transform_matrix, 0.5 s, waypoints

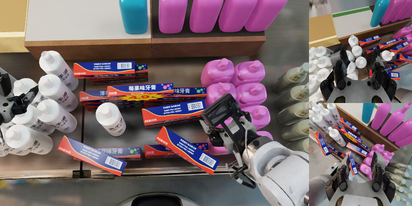R 397 -137 436, 68 41 -61, 57 -81 9, 66. L 495 348 406, 80 -31 -51, -33 -94 4, 67. Camera 242 12 1127, 26 -1 -97, -3 -100 0
right matrix: 0.460 0.575 0.677 0.397 0.414 -0.813 0.409 -0.137 0.786 0.093 -0.612 0.436; gripper: 0.066
left matrix: 0.498 -0.331 0.802 0.495 -0.134 -0.942 -0.306 0.348 0.857 0.045 -0.513 0.406; gripper: 0.067

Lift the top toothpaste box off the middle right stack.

right matrix: 0.458 0.791 0.407 0.345 0.675 -0.607 0.419 0.054 0.578 0.083 -0.812 0.401; gripper: 0.065
left matrix: 0.449 -0.371 0.813 0.457 -0.104 -0.925 -0.365 0.355 0.887 0.080 -0.454 0.401; gripper: 0.066
